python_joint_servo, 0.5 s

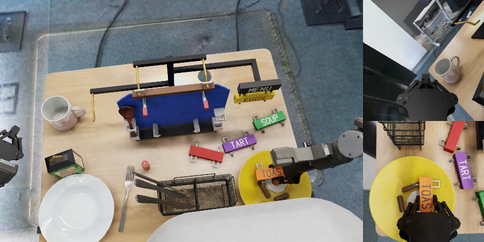R joints 15 81 -57 -110 16 7 43, 231 -248 50, 1 49 -87, 100 0 1, 30. L joints 14 95 48 -95 -19 -41 37, 402 422 203, 92 -34 -18, -36 -62 -70, 0. Camera 96 43 912, 36 -5 -93, -13 -99 0
right.servo_j([0.269, 1.410, -1.000, -1.923, 0.274, 0.121, 0.743])
right.gripper.move(0.030)
left.servo_j([0.240, 1.654, 0.836, -1.656, -0.340, -0.719, 0.651])
left.gripper.move(0.000)

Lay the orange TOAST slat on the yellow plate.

right.servo_j([0.181, 1.367, -0.920, -1.886, 0.238, 0.111, 0.754])
right.gripper.move(0.000)
